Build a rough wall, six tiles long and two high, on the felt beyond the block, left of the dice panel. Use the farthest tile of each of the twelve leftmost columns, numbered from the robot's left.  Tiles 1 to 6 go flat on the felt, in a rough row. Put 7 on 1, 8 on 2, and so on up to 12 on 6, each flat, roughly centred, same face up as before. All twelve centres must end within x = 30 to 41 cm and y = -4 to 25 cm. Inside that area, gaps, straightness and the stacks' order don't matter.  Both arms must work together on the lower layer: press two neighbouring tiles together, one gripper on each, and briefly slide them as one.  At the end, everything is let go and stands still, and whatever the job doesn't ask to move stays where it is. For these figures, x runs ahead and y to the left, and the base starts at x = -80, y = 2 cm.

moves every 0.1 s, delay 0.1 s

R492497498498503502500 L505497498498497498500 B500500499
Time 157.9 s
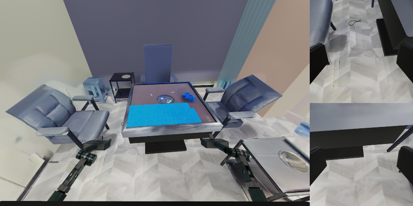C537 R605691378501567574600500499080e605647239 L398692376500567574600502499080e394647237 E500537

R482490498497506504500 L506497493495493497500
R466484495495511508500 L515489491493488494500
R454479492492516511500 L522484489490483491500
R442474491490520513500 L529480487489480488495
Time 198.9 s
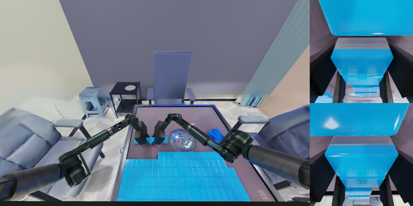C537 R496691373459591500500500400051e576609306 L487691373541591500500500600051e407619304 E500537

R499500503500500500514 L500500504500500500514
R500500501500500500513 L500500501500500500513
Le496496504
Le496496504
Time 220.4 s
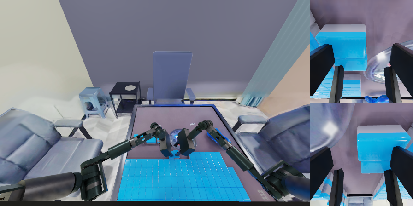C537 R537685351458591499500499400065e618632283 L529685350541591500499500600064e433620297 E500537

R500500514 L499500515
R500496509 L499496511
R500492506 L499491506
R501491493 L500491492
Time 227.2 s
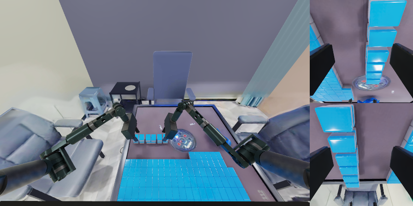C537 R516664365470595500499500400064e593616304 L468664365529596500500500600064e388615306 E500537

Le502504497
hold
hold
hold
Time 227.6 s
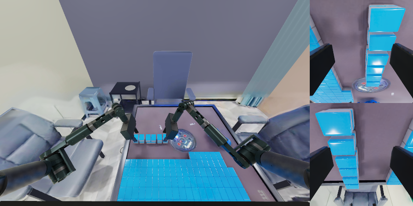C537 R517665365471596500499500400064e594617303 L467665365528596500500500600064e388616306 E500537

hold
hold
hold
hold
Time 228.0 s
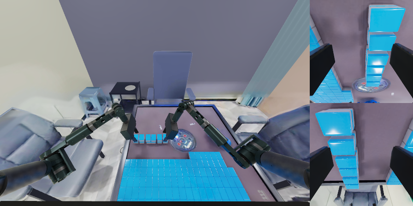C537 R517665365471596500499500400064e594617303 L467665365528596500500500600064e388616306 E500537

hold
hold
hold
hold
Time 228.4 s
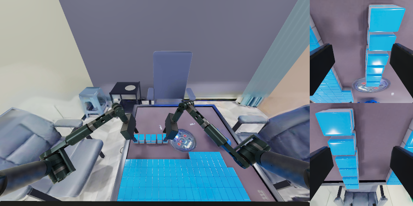C537 R517665365471596500499500400064e594617303 L467665365528596500500500600064e388616306 E500537

hold
hold
hold
hold
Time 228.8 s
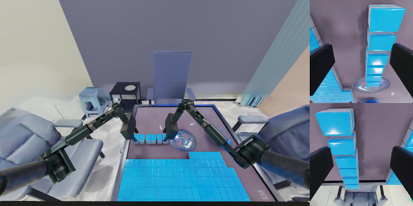C537 R517665365471596500499500400064e594617303 L467665365528596500500500600064e388616306 E500537

done
